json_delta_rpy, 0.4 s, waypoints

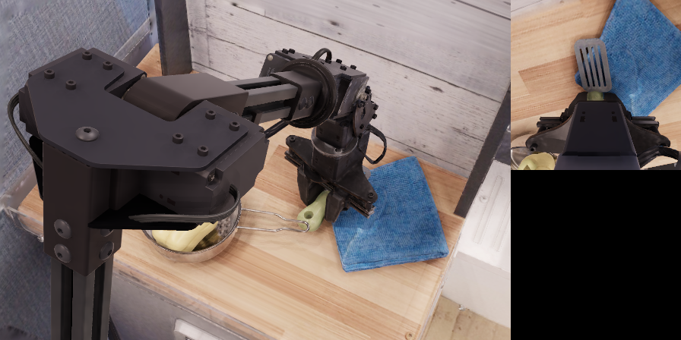R 326 -29 23, 1 -1 -100, -27 -96 1, 18. Camera -26 -140 586, 51 27 -82, 47 -88 0

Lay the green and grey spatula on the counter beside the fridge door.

{"arm": {"position": {"x": 9.0, "y": 5.3, "z": 35.2}, "rotation": {"roll": 0.1, "pitch": 0.8, "yaw": 0.2}, "grip": 0.00}}
